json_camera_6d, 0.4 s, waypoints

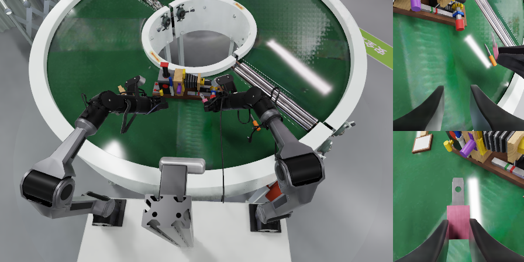R 48 -104 889, -63 -3 78, 73 -35 58, 21. L -122 -89 833, 63 -5 77, 76 -14 -63, 26. Camera 921, 1 -47 -88
{"right": {"position": [0.048, -0.104, 0.889], "rotation": [-0.258, -0.935, -0.242, 0.732, -0.353, 0.583], "gripper": 0.021}, "left": {"position": [-0.122, -0.089, 0.833], "rotation": [-0.140, -0.989, 0.056, 0.761, -0.143, -0.633], "gripper": 0.026}}

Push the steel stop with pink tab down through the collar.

{"right": {"position": [0.017, -0.084, 0.870], "rotation": [-0.206, -0.926, -0.317, 0.643, -0.372, 0.669], "gripper": 0.000}, "left": {"position": [-0.085, -0.090, 0.826], "rotation": [-0.134, -0.970, 0.204, 0.655, -0.241, -0.717], "gripper": 0.025}}
